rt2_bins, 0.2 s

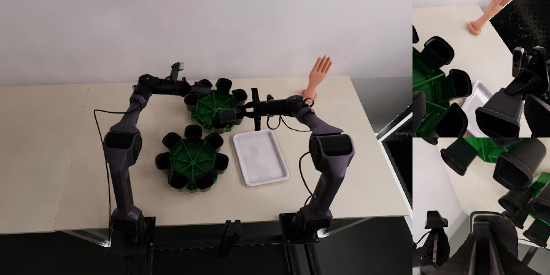R 417 -92 199, 25 85 -46, -79 -10 -61, 11. L 485 59 251, 23 -89 -39, -61 -45 65, 98. Camera -178 41 1010, 50 0 -86, -1 -100 -1

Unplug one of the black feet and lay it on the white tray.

0 121 121 121 106 115 140 255 136 131 116 147 118 125 5
